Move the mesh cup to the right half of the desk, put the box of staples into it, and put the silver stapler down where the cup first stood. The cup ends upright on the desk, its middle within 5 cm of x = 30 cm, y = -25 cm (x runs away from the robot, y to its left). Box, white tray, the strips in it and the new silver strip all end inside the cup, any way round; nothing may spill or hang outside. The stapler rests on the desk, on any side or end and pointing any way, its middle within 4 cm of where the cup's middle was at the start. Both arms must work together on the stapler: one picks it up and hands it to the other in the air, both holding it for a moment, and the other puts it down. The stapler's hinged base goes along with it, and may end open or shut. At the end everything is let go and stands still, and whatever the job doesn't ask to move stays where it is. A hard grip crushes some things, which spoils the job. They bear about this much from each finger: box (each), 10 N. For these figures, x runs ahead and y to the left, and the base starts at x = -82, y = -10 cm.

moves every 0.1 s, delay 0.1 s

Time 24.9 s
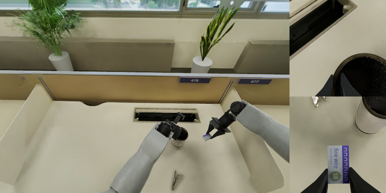C546 R587685347448581474458502591029e633612259 L545692362546575547572500430011e462648245 E500547

R503499502 L509512500
L503509500
R499502499 L502504500
R499502499e504496502 L502500501e496500504
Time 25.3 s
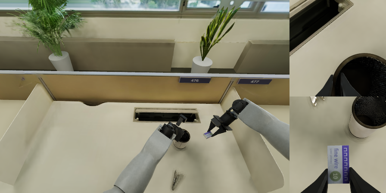C546 R588684349448582475458501591029e634611259 L548697362547575546571500429011e464647246 E500547

Re504496502 L502499501e496500504
R502499503 L502498501
R500499502 L499500502
R499502499
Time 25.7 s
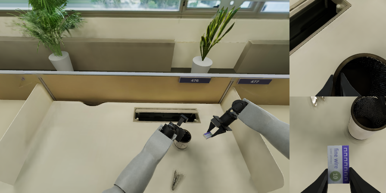C546 R588684349448582475458501591029e634610259 L549697362548575546570499429011e464647246 E500547

R499503498
R500503499
hold
hold
